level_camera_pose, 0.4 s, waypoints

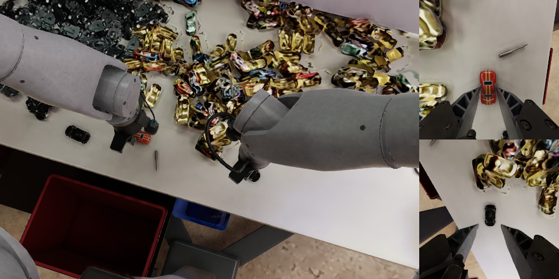R 91 766 183, 0 100 0, 65 0 76, 41. L -185 825 272, 0 100 1, -33 1 -95, 29. Camera 842, 0 95 30, 100 0 0
R523692296500600500565500576041 L454706318500600501467501405029

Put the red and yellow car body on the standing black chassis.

R523692296500600500565500576042 L447697319500600500466500406018
